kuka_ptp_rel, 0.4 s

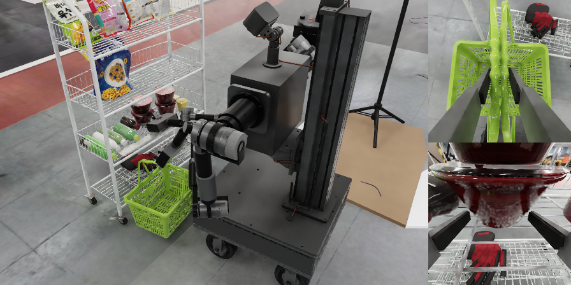R joints 128 -98 -116 -53 -48 38 63, 820 -159 392, 94 -13 -31, -14 -99 0, 78. L joints -92 -99 149 -109 30 101 -53, 515 123 393, 49 3 -87, 7 -100 1, 23. Torso joints 130. Base. Camera -424 1234 1505, 42 -71 -56, -86 -51 0

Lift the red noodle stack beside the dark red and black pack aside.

R: PTP_REL {A1 3.17, A2 0.44, A3 -3.60, A4 4.54, A5 -1.75, A6 -0.45, A7 5.91}
R: GRIP(76.8)
L: GRIP(16.1)
